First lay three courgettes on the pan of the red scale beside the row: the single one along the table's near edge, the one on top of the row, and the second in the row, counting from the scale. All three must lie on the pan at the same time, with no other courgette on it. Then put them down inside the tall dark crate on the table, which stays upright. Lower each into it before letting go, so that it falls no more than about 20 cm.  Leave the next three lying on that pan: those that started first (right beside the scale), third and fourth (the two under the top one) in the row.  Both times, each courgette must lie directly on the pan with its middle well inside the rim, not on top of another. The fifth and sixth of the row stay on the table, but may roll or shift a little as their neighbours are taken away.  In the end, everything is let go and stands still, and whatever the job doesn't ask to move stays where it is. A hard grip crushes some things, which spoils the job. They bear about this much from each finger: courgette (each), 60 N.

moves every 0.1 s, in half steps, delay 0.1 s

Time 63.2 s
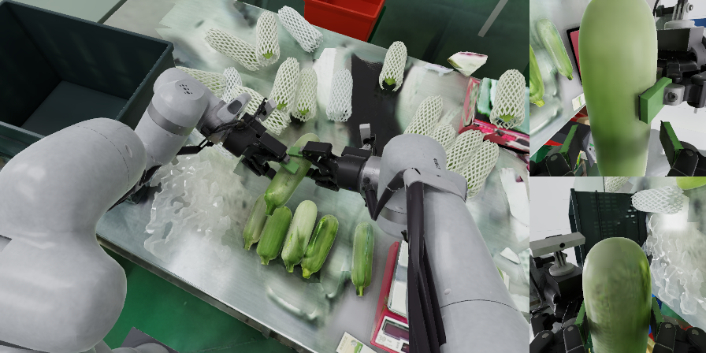C562 R512670354419538544533593482066e544595219 L511670341580537453532407481088e430594269

L510506493
L507504497
L506502498
L504500498502500499460
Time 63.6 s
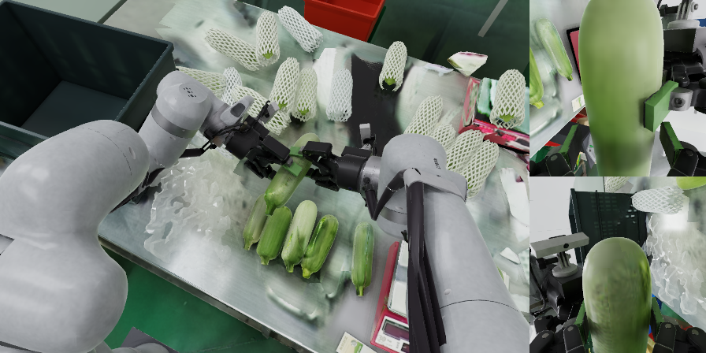C562 R512670354419538544533593482066e544595219 L513671340580538453532407481088e430594268

L501500497502500499460
L497500499502500499460
L496500502500500500460
L496498502500500500460
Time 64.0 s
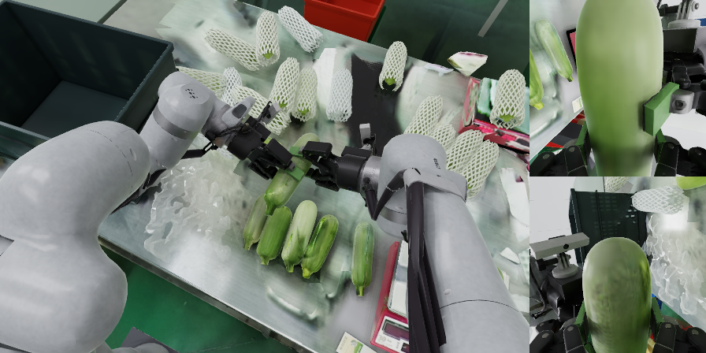C562 R512670354419538544533593482066e544595219 L513671340580538453532407480065e430594268

L498498501500500500460
R501502497500500500522 L498498501500500500460
R501502497500500500522
R503502497500500500522
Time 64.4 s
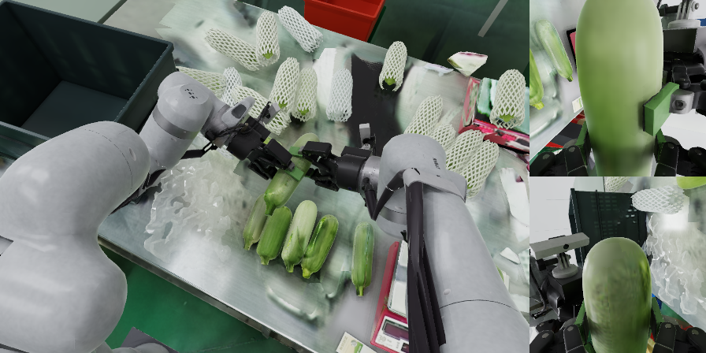C562 R512670354419538544533593482068e543595219 L513671340580538453532407480065e430594268

R503502497500500500518
R522500486500498500505 L481482512
R543500473 L463470525
R579496455497498497500 L430456545503500503490
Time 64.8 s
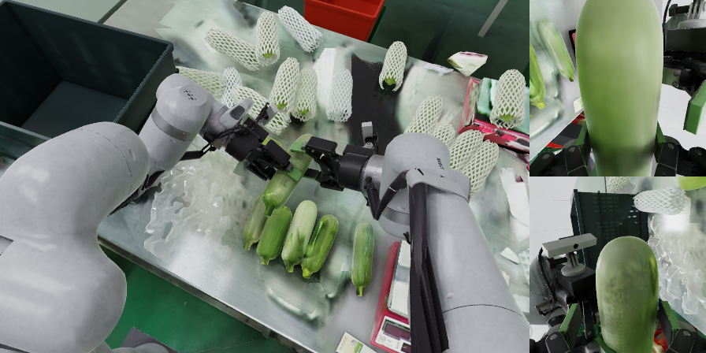C562 R513668354419537545532593482087e544594217 L512672340580538454533408481065e430594268

R608492438497498493500 L403444562506502508490
R636500422491496480500 L373440579517500523490
R650508413484496468500 L357438592523496538490
R655524411480494459500 L352440601528492549490
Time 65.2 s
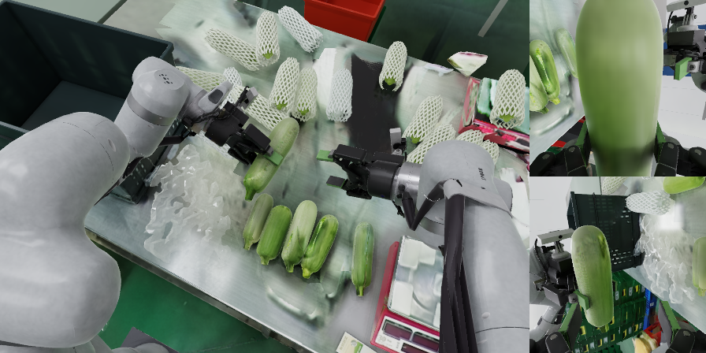C562 R529666346420542543537591480087e545593213 L499667350580544459537410476065e427594268

R652534413479494457500 L354440605529490553490
R650548418478494455500 L357446612530488555490
R650558424478492455500 L359452618531486556490
R652562428478492455500 L358458620531486556490
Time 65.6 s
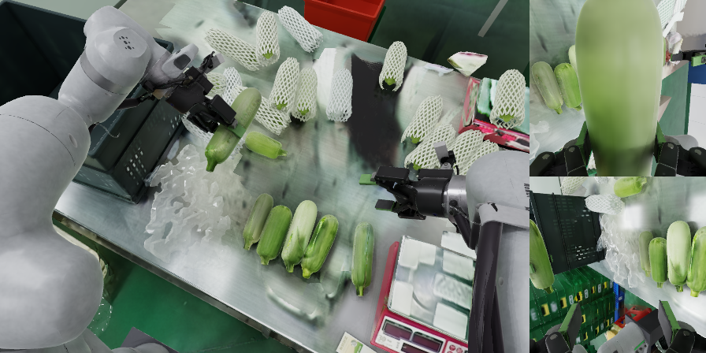C562 R554670332432563536557577472087e546591206 L477660364569567472557426465065e423593267

R654562429478492455500 L357460623531484556490
R656562432478492455500 L353464624529484557490
R659560434478492455500 L350468626530482559490
R659560435478492455500 L343474625530482559490
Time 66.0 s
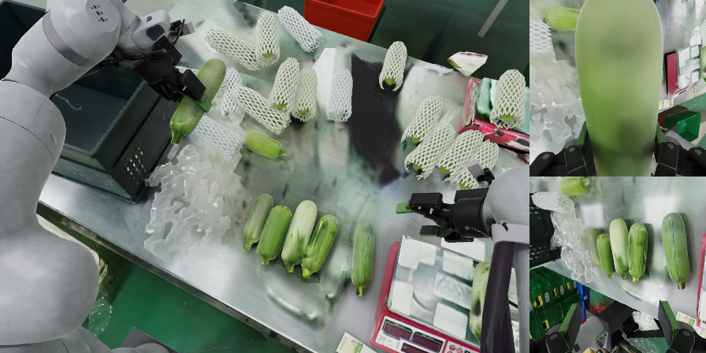C562 R577679318448581526574559466087e548591205 L455653379552585490575449458065e422593267

R664562440478492455500 L340478624530482559490
R664566442479490452500 L334482615530482559490
R668570445478490453500 L330484611532482558490
R667576447478490453500 L325486604532482558490
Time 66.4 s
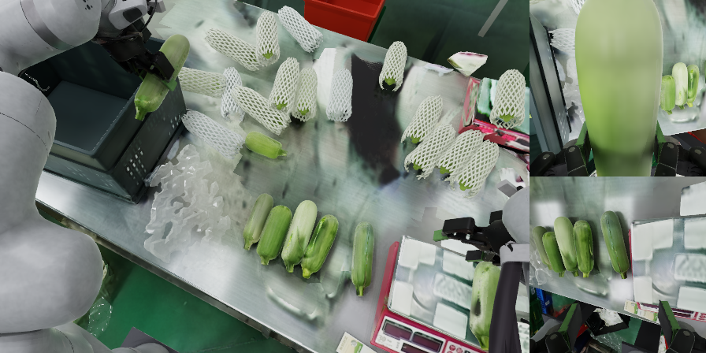C562 R600685305468593516585536462087e550591204 L432651394529595509588477459065e422594269

R666582446478490455500 L322488597532482558490
R653588451477490458500 L320490589530482555490
R640590455479490461500 L321492584529484551490
R608590468484490474500 L321498580518488536490
